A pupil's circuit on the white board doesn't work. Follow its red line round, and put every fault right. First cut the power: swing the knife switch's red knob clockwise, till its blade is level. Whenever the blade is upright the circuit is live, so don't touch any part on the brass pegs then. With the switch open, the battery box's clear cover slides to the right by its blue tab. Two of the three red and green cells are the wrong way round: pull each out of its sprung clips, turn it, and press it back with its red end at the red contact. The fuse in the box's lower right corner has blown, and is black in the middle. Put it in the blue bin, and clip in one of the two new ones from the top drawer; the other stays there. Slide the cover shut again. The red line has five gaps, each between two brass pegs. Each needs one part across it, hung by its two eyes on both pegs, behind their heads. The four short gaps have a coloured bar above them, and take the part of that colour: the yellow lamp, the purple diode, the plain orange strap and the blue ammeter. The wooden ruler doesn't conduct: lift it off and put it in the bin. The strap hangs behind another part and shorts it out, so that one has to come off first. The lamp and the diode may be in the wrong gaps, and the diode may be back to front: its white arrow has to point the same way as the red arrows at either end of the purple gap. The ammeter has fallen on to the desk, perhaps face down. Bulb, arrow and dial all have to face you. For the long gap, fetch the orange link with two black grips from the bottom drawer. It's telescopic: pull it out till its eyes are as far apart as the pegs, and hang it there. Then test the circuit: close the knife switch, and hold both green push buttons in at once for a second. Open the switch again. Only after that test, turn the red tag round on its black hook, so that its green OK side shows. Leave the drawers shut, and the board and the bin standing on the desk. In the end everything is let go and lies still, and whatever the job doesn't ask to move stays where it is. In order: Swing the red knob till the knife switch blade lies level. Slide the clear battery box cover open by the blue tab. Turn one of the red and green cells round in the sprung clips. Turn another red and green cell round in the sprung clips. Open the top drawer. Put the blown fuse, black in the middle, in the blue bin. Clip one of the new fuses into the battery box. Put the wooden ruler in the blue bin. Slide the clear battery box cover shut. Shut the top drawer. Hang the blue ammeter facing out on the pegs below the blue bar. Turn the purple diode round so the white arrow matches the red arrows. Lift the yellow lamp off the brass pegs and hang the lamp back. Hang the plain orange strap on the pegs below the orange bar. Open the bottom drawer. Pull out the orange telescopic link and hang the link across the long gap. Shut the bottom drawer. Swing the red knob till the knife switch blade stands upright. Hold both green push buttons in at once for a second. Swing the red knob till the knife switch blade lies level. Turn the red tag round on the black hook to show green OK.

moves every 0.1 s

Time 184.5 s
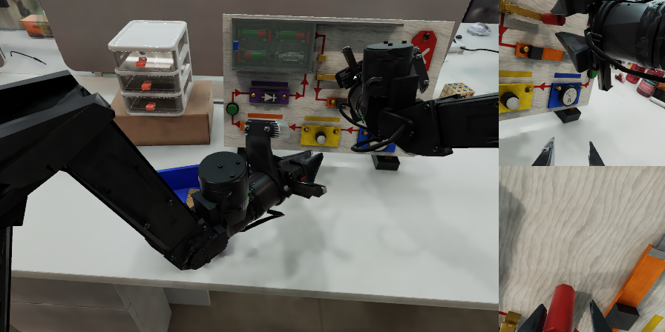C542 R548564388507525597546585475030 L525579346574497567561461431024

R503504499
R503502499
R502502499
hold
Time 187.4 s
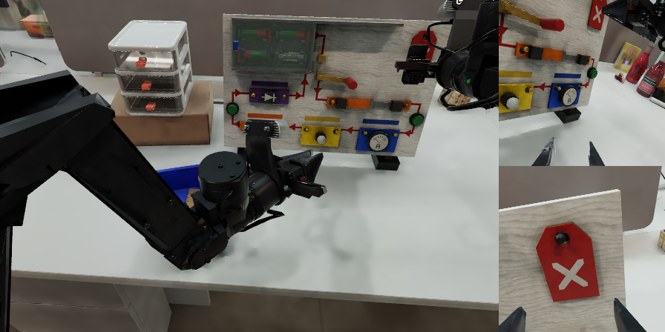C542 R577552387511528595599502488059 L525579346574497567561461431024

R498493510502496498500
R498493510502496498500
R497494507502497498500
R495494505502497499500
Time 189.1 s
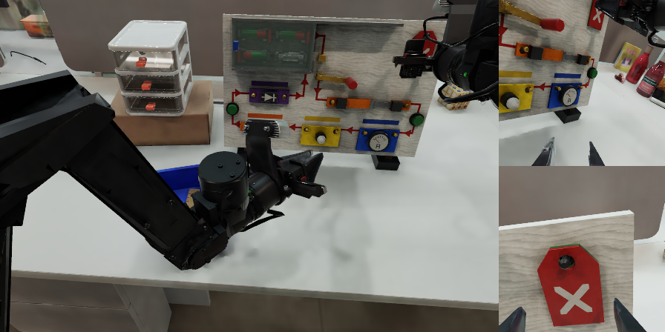C542 R577551392508526596600500491059 L525579346574497567561461431024

R500501505
R501500507
R501502507
R501503507
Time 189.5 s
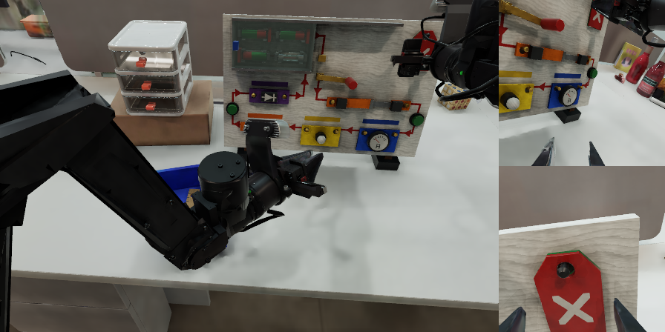C542 R577551395508526596600500491059 L525579346574497567561461431024

R500501507
R500501507
R500501504500500500473
R500501502499500500473
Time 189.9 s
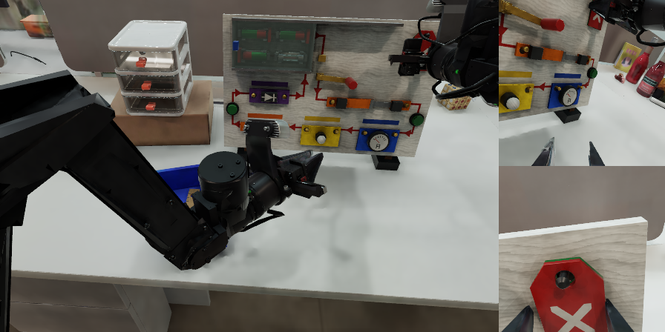C542 R577552397508526596600500491046 L525579346574497567561461431024

R501499501500500500485
R500499500500500500490
R500499500500500500490
R500499500500500500490
hold
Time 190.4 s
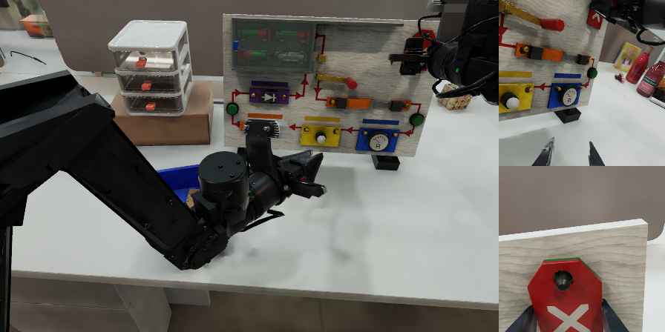C542 R577551397508526596600500492044 L525579346574497567561461431024

hold
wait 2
R500499499 L511492503502505497500
R499496499 L522483507505511495500
R499495496 L529480508507515494500
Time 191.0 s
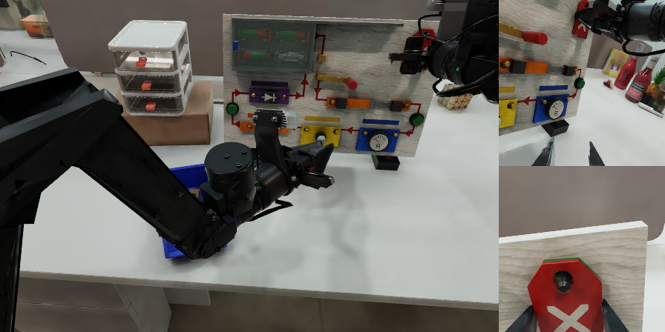C542 R577551397508526596600500492044 L530573347579490561553462425024

R499495493 L529482507507516495500
R500495490 L529483507507516495500
R500497488 L529482507507516495500
R498496477500499501490 L527485506506514495500
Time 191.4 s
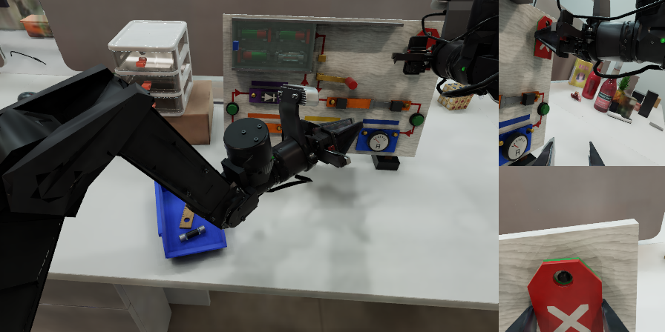C542 R577550393508527596600500492044 L541565351587478543535466413024

R495494466500498502490 L525487505505512496500
R494493467500498502490 L521491505504510497500
R489501468498495505490 L518495506501506499500
R485511467496491507490 L518498507499503501500
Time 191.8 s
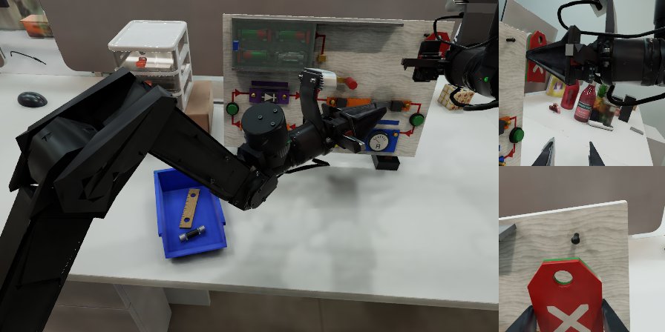C542 R574548381503527596600504496044 L548560353590471532524470408024

R483514466495489508490 L519499507
R488508478497493506490 L513502504
R495503490497503522490 L506506503
R499503497496511539490 L501507503
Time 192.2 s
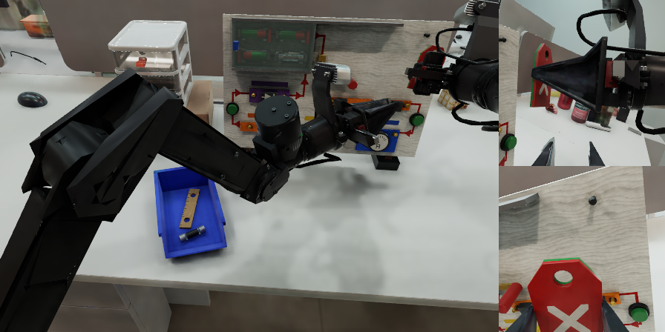C542 R571551374494530595597523499044 L552559353591472531522470407024

R499502498495514550490 L501506502
R499500498495515553490 L500505502
R500499499495515554490 L500505502
R500499499495516554490 L500504502
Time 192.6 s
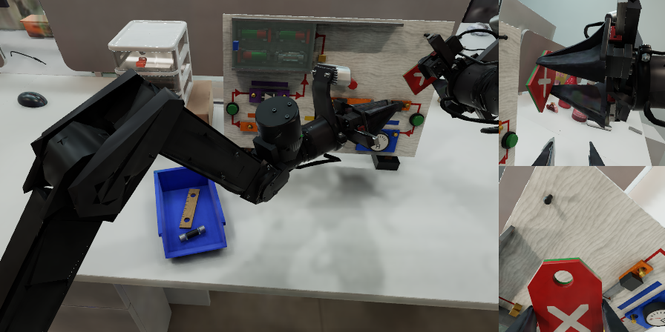C542 R572551374493530595562576480044 L553560354591473532523469408024

R495503489495507537490 L500503501
R491506481496500520490
R489506480497495509490
R493505487498496504490
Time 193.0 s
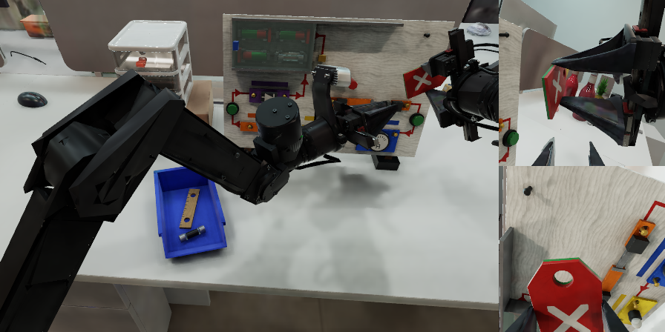C542 R570552369487531594540589477044 L553560354591473532523469408024

R494506489498497503490
R495506489498497502490
R495505489498497502490
R495505490498497502490
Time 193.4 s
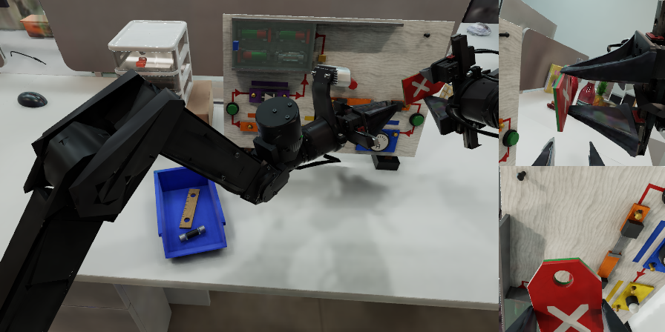C542 R569554366483532593538589477044 L553560354591473532523469408024

R496505491498497502490
R496505491498498502490
R496505491498498502490
R497505492498498502490
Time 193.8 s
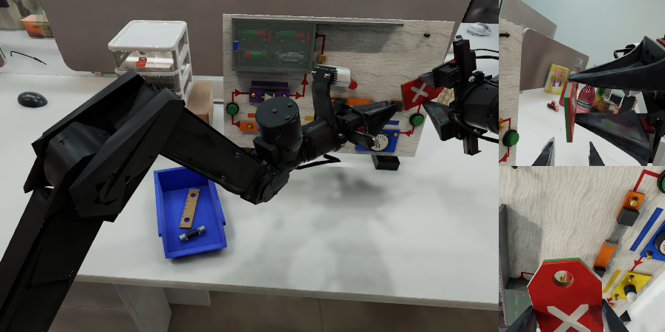C542 R567555363480532592537590476044 L553560354591473532523469408024

R498504495
R499504497
R500503498
R500503498
R500502498
R500502498
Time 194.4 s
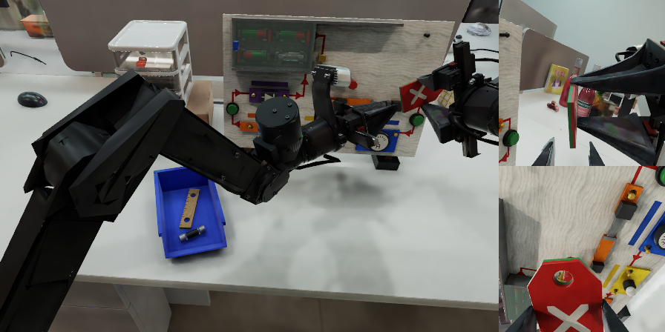C542 R567555363478533592536590476044 L553560354591473532523469408024

R500502499
hold
hold
hold
L506497503
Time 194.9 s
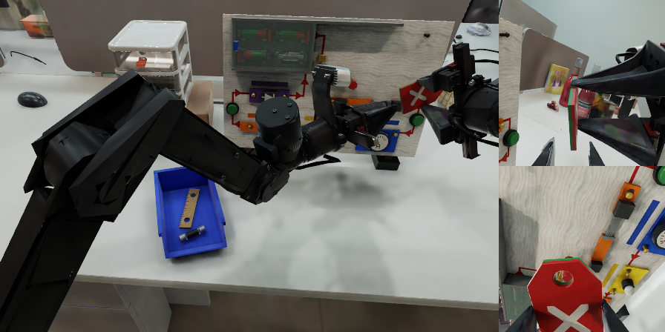C542 R567555362478533592536590476044 L553560354591473532523469408024

L511496505
L513494505
L510496502
L508497501
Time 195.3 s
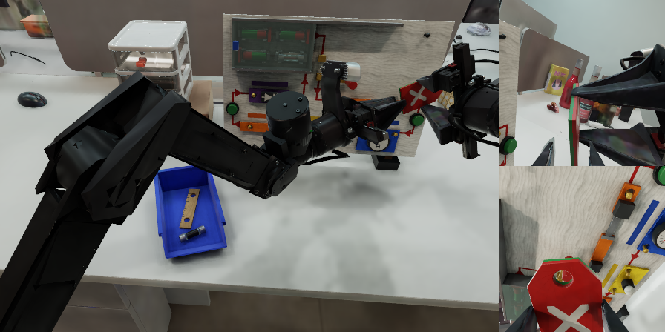C542 R567555362478533592536590476044 L556559356591473532523469408024

L507497502
L508496502
L509496502
L509496501
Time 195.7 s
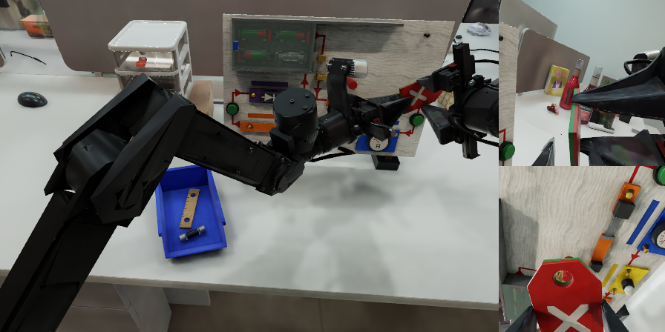C542 R567555362478533592536590476044 L559559357591473532523469408024

L507497501
L504497500501501499476
L501497500501501499476
L501497499501500499489
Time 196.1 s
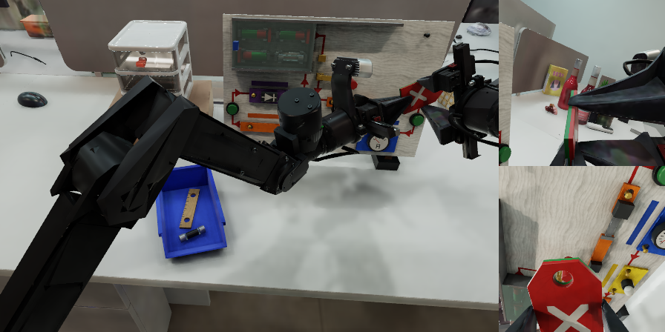C542 R567556362478533592536590476044 L560559357591473531523469408005

L500497500
L500497500
L500497500
L500497500
L500498500
L500498500
L500498500
L500498500
L500498501
hold
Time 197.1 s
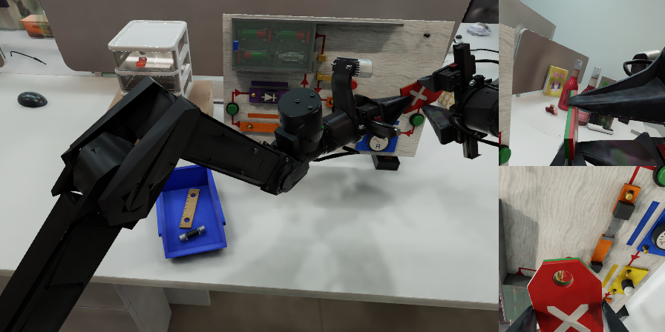C542 R567555362478533592536590476044 L560558357591473532523469408005

hold
R500501500500500500517
R500501500500500500517
R499500500500500500512
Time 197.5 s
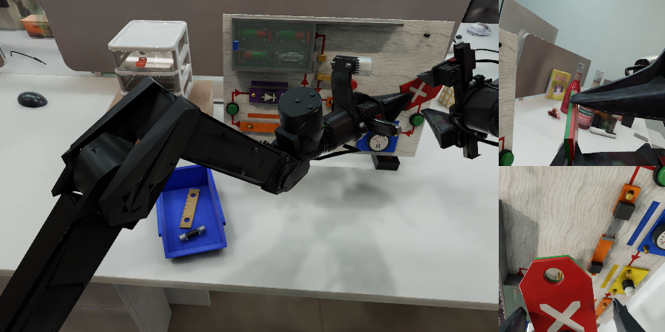C542 R567555362478533592536590476059 L560557357590472533524470408005

R500501500 L501503498
L500503498
L500503498
L500502499
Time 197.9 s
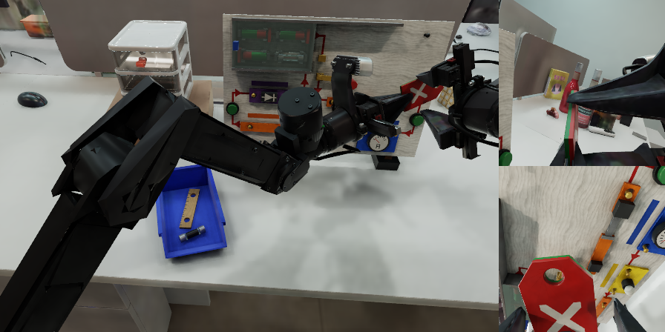C542 R567556362478533592536590476059 L560558357590472532523470408005

R502497493
R503495488
R504495487
R503498492
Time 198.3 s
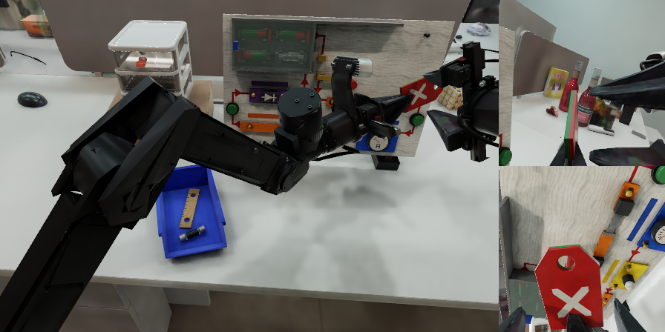C542 R567554359478532592535590476059 L560558357591472532523470408005

R502500493
R501499493
R501498492
R502498493
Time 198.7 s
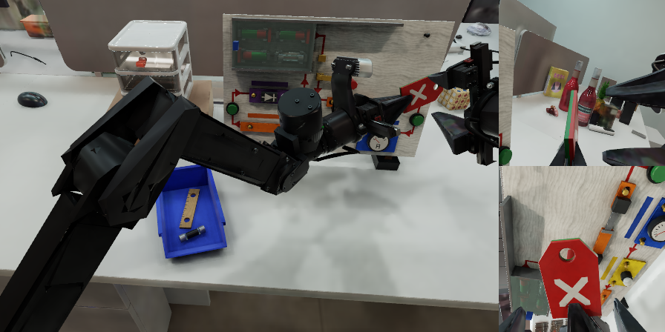C542 R568553356478533592535590476059 L560558357591472532523469408005

R502499493
R502499493
R501499495 L500500500520494508496
R501500498 L500500500540487516496
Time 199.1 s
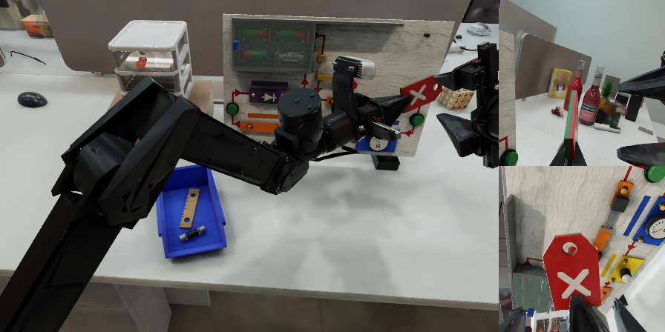C542 R568552354478533592535590476059 L560559357591473532528483405005

L500499500553482521496
L500498499556481522496
L500498499557480522496
L501497499557480521496
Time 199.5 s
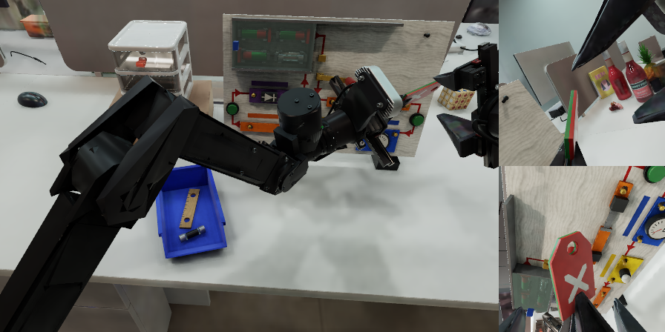C542 R568552354478533592536590476059 L560560358591474532542553426005

L501497499557480521496
L500496500557480521496
L500497500558480522496
L499497500558480521496
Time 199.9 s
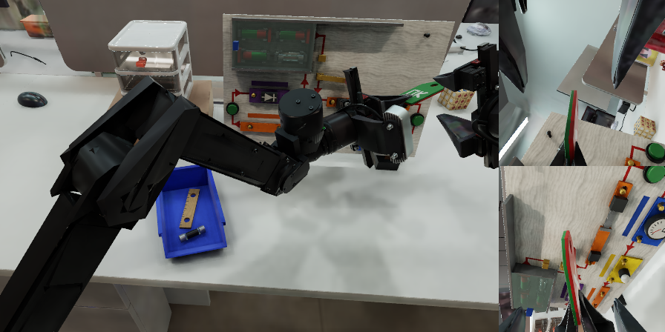C542 R568552354478533592536590476059 L560560360590473533532594491005

L500498500557480521496
L500498500557480521496
L500499500557480522496
L500500500557480522496
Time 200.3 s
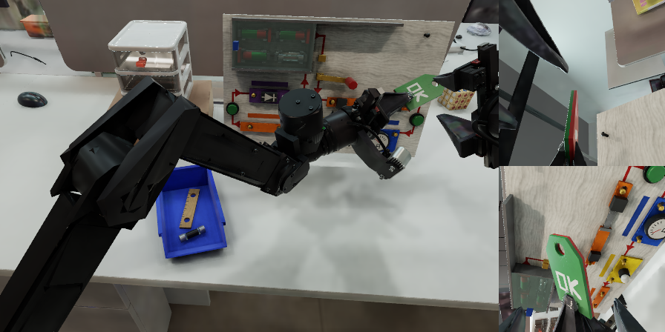C542 R568552354478533592536590476059 L559558361590471533503580560005

L501500500557480522496
L501501500557480521496
L501501500537487514496
L501501500517494506496
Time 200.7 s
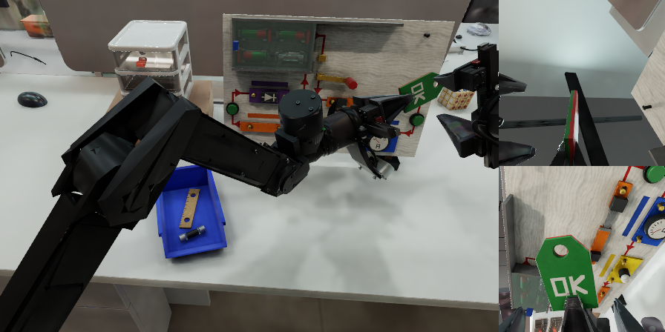C542 R568552354478533592536590476059 L559557361590471532478533592005

L501500501505498501496
L501500501
hold
hold
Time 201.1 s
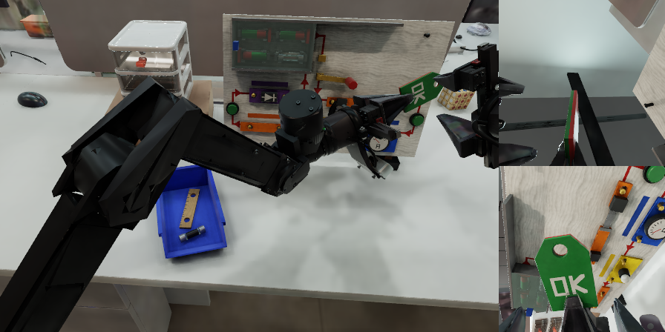C542 R568552354478533592536590476059 L559557361590471532477531592005

hold
hold
hold
hold
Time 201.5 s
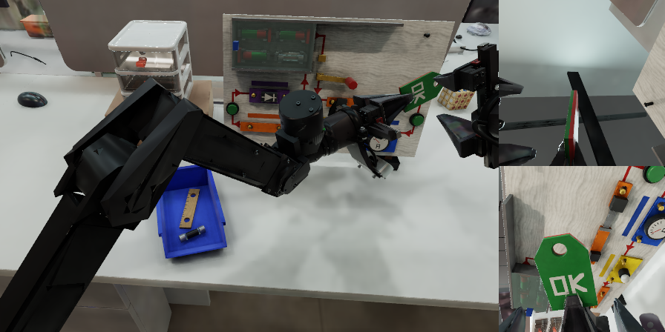C542 R568552354478533592536590476059 L559557361590470532477531592005

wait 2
R498501508500500498500
R496502514500500497500
R497500514
R498496512502501498500
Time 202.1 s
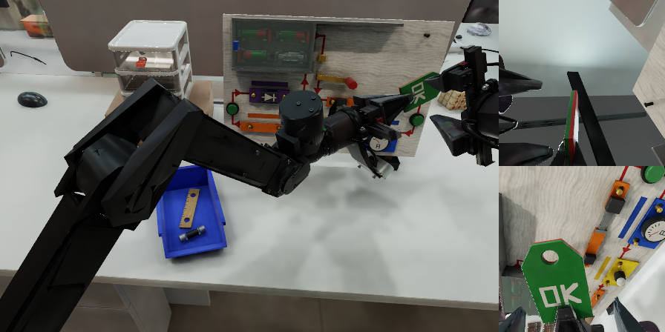C542 R568555357478535591538589474059 L559557361590470532477531592005

R498495512502501498500
R498496511
R498496510502500498500
R498496509
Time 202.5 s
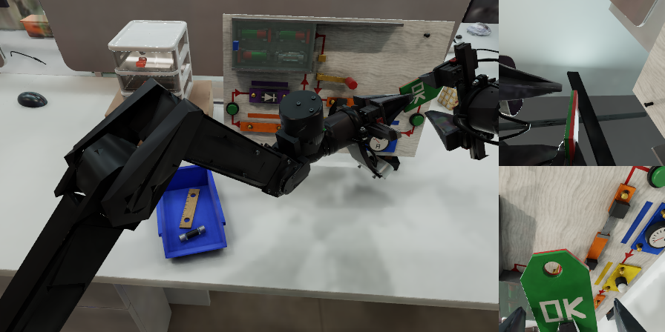C542 R567555361479536591540588474059 L559557361590470532477531592005

R498497509
R499497509
R499496507
R499495505502501500473
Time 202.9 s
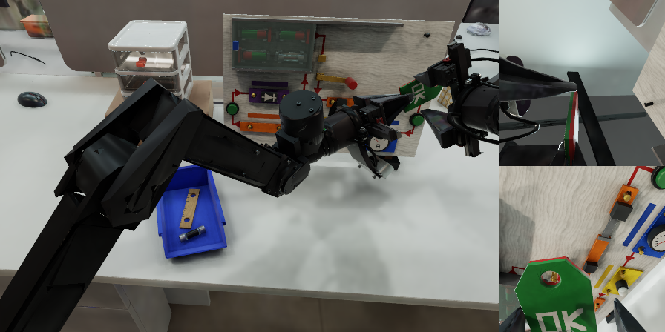C542 R566556363479536591541588475054 L559557361590470532477531592005

R500495503502501500473
R501496502502501500485
R501497502501501500490
R501497502501501500490
R501498502501501500490
R502498502
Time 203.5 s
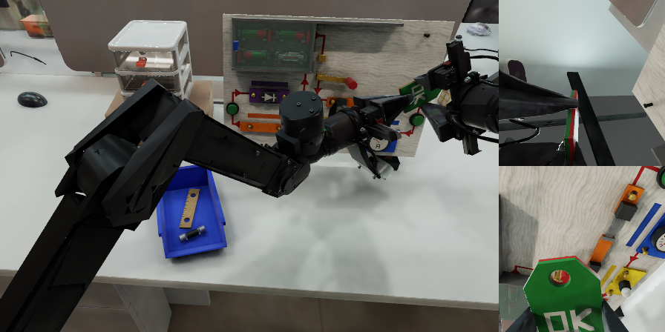C542 R566555363479535591541588476044 L559558361590470532477531592005

R502498501
R502498501
R501498501
R501498501
R502499501
R501499501
R501499500
L500500499500500500522
L500500499500500500522
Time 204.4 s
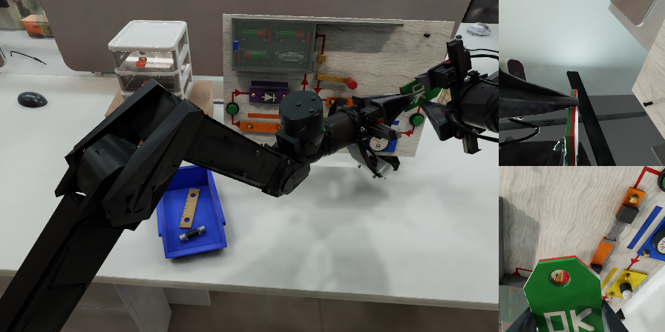C542 R567554364481534592541588476044 L559557361590470532477530592017

L500500499500500500516
R496501498
R496501498
R496501499
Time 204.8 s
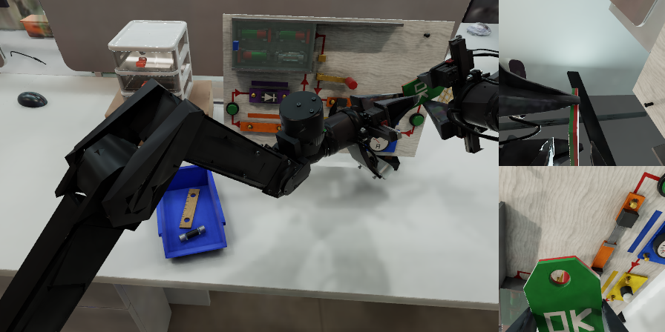C542 R567554364481534592540588476044 L559557361590470532477531592025

R498501499
R499501499 L486505495
R499502499 L473509490
L474507490
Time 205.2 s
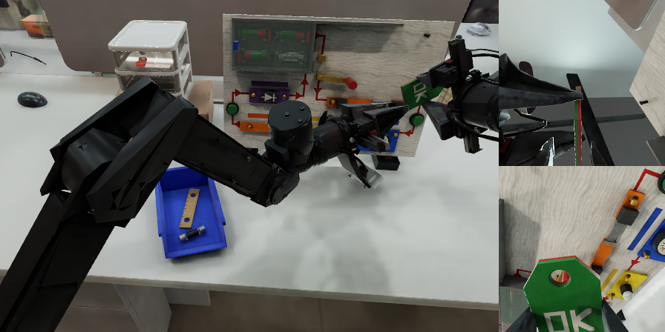C542 R567554364480534592540588476044 L553561358590471533476531592025

L471501493500498500533
L466500492498496501533
L466500491498496502519
R503499507501502498490 L464500493497493502500
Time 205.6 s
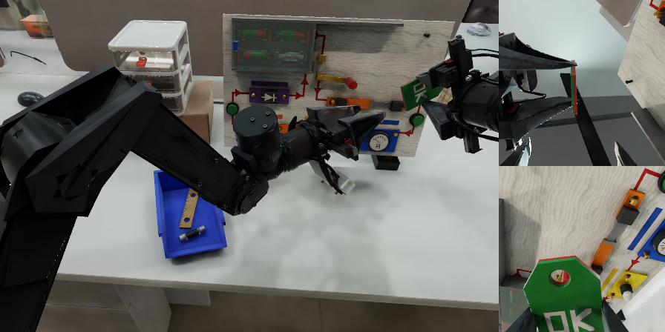C542 R567554364480534592540588476044 L542561355589473536472532591057

R507497514502504497490 L462500495496492503500
R510495519503506495490 L461499495496491503500
R509494514503505496490 L474500497497493502500
R510494514504505496490 L474503498497493503500
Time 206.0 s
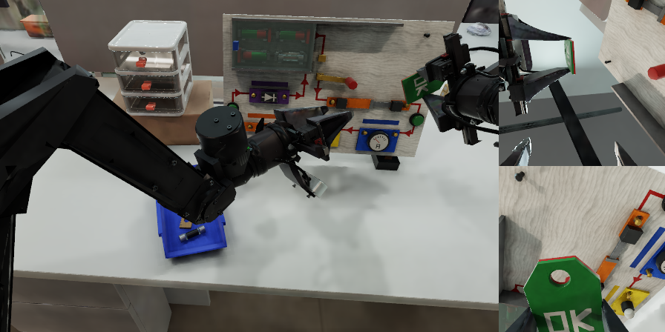C542 R569554368486534593543587475044 L528560353586478547462535586057

R511494517504506495490 L468505496496492504500
R512493520504507494490 L463503494495492504500
R510494514503505496490 L473503498496493503500
R506496507504499486490 L474505498496494503500
